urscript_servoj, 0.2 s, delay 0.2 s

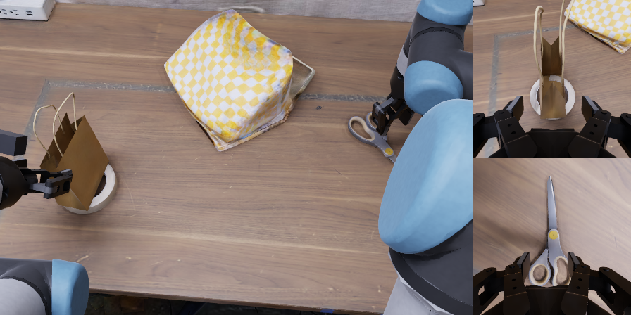R joints -192 -61 94 -124 -90 135, 649 -252 80, 0 0 -100, -55 84 0, 48. L joints -179 -96 146 -180 -97 9, 439 357 171, 63 -12 -76, -19 -98 0, 72. Camera 54 16 847, 54 4 -84, 7 -100 0
servoj([-3.3523, -1.0582, 1.6452, -2.1615, -1.5745, 2.3536]) # right
rq_move(112) # right
servoj([-3.1310, -1.6746, 2.5490, -3.1363, -1.7013, 0.1589]) # left
rq_move(38) # left

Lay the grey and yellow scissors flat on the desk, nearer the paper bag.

rq_move(111) # right
servoj([-3.1119, -1.8161, 2.5523, -2.9947, -1.7136, 0.1739]) # left
rq_move(37) # left
